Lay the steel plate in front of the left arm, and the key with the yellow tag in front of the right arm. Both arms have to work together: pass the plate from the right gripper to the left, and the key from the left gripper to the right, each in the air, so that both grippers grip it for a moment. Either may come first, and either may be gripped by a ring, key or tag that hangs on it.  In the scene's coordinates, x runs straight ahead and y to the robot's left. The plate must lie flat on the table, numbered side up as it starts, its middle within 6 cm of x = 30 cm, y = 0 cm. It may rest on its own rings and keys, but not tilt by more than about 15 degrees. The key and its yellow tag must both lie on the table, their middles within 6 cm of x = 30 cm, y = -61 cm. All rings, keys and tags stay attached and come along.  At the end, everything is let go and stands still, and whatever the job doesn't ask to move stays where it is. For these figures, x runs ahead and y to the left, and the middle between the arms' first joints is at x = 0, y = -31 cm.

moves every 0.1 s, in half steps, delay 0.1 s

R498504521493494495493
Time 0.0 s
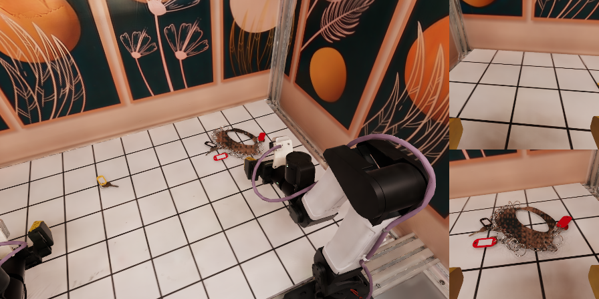C546 R529655397467526591594508532093 L378652334453518586588497548093

R496508542487490490493
R494510581476480480484
R491514608468470472487
R488532611458462466481
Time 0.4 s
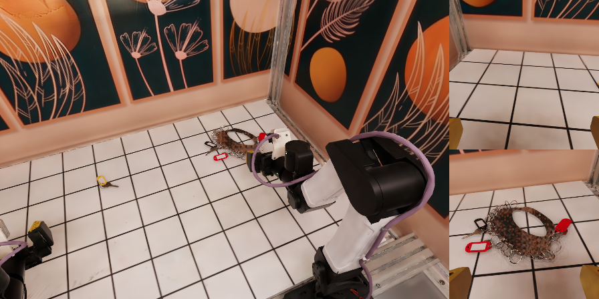C546 R529653410465534588593505535074 L378652334453518586588497548093

R486552600448456462487
R485572582444456463483
R486578572445458465489
R491582556452464470487
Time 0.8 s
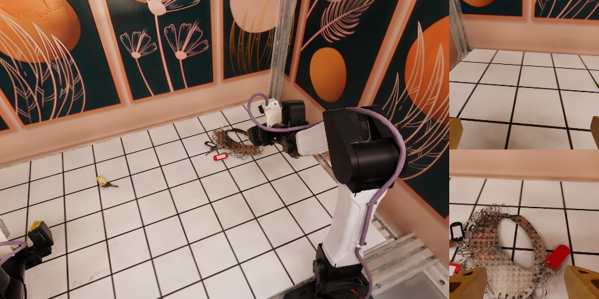C546 R527656431460556573587498550051 L378652334453518586588497548093

R494582547458470477492
R498570527468476483492
R500554517475480488500
R501532503483486493500
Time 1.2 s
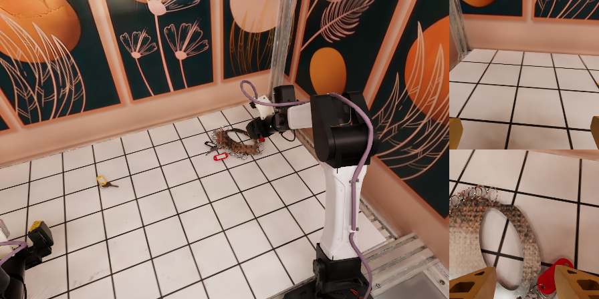C546 R526667439459571558581498559040 L378652334453518586588497548093

R503514499490490498500
R501506496494492500500
R503502499496494500500
R501500503497494501500
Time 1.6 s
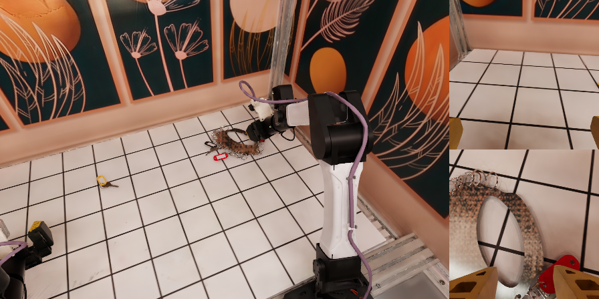C546 R526669439459574554579499561040 L378652334453518586588497548093

R500498504
R502498505
R502498505
R502498505
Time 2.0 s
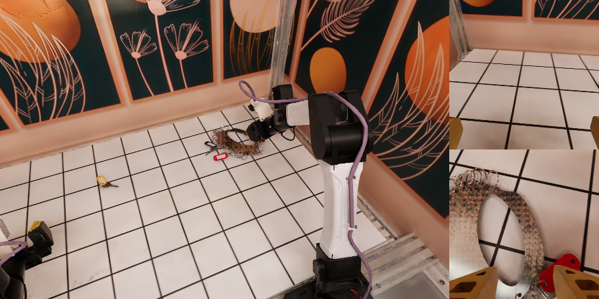C546 R526669438459574554579499561040 L378652334453518586588497548093

R500500504
R500500504
R500498504
R500498504
R500498504
R500498504
R500498504
R500500504
hold
R501506498
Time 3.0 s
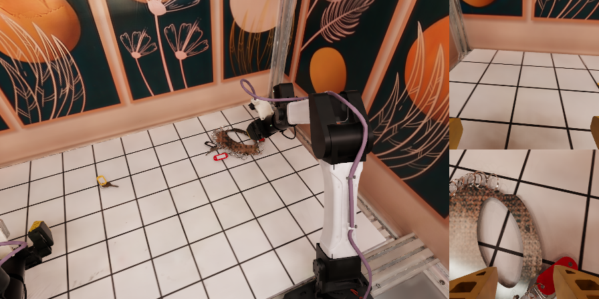C546 R526668439458573553578499562040 L378652334453518586588497548093

hold
hold
hold
R498510506
R495520513500496500500
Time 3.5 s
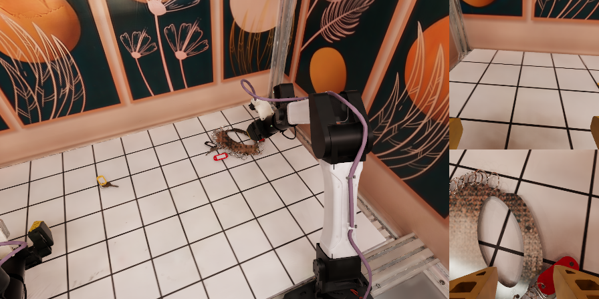C546 R526668439457573553578500563040 L378652334453518586588497548093

R492536527500492500500
R487544533500490500500
R488542530502492501500
R493536519502494501500
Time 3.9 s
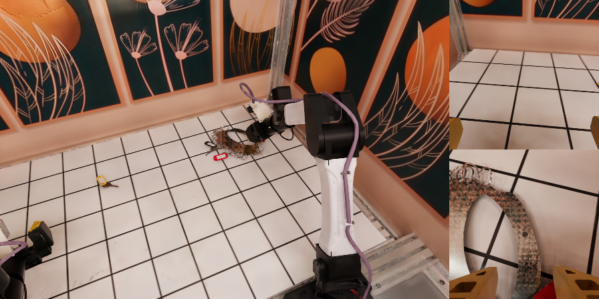C546 R525675443456574550576501565040 L378652334453518586588497548093

R493526512
R493518517506498500500
R496510516508498501500
R497508512506500500500
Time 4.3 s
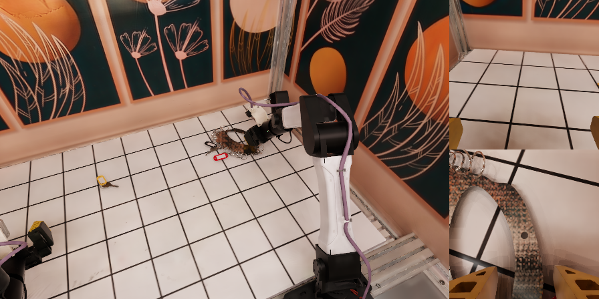C546 R524680444455574549574501567040 L378652334453518586588497548093

R500506506
R499506504
R499506504
R500506504
R500506504
R499506504
R500508504
R499506504
R499506504
R500506504
R499506504
R500506504
R499506504
R499508504
R499506504
R499506504
R499506504
R500506504
R500506504
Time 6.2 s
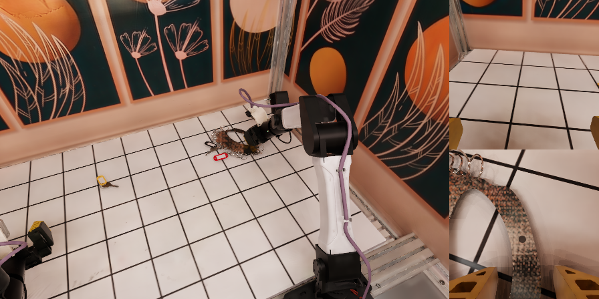C546 R524680445454574550574501567040 L378652334453518586588497548093

R499506502
R499506502
R499506502
R499506502
R499512502
R499516502
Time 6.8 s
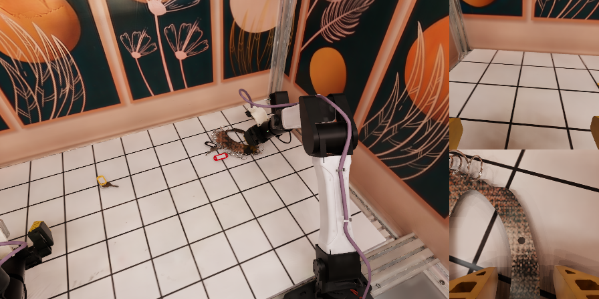C546 R524680445454574550574500567040 L378652334453518586588497548093

R500516500
R501516498
R501516496498500499460
R501516496498500499460
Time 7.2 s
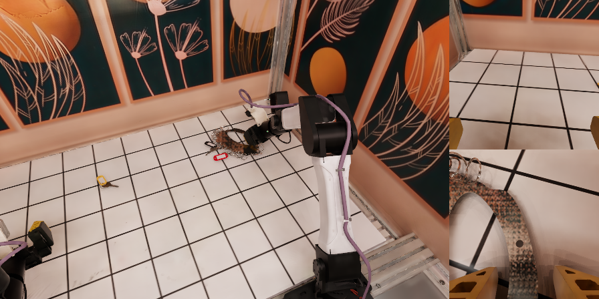C546 R524680446454573551574500567021 L378652334453518586588497548093

R500516494498500499480
R500516494496500499480
R500516494496500499479
R497502490 L514494508496510500495
R494486487498498499490 L531486514490518503495
